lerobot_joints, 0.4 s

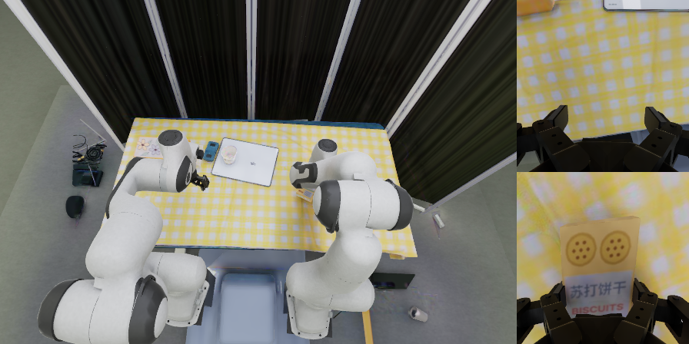R joints -7 13 6 -143 -4 155 -17, 469 -249 60, -1 0 -100, -42 -91 0, 67. L joints 2 -35 -3 -160 -2 125 -36, 334 247 238, 0 0 -100, -14 -99 0, 85. Camera -101 -32 1232, 46 2 -89, 8 -100 2
{"right_j1.pos": -6.8, "right_j2.pos": 12.5, "right_j3.pos": 6.4, "right_j4.pos": -143.1, "right_j5.pos": -3.7, "right_j6.pos": 155.3, "right_j7.pos": -17.4, "right_grip.pos": 79, "left_j1.pos": 2.3, "left_j2.pos": -35.3, "left_j3.pos": -2.9, "left_j4.pos": -160.2, "left_j5.pos": -1.9, "left_j6.pos": 124.9, "left_j7.pos": -35.9, "left_grip.pos": 100}

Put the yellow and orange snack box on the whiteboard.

{"right_j1.pos": -2.4, "right_j2.pos": 15.9, "right_j3.pos": 8.1, "right_j4.pos": -137.6, "right_j5.pos": -4.8, "right_j6.pos": 153.2, "right_j7.pos": -12.4, "right_grip.pos": 31, "left_j1.pos": 2.3, "left_j2.pos": -35.3, "left_j3.pos": -2.9, "left_j4.pos": -160.2, "left_j5.pos": -1.9, "left_j6.pos": 124.9, "left_j7.pos": -35.9, "left_grip.pos": 100}
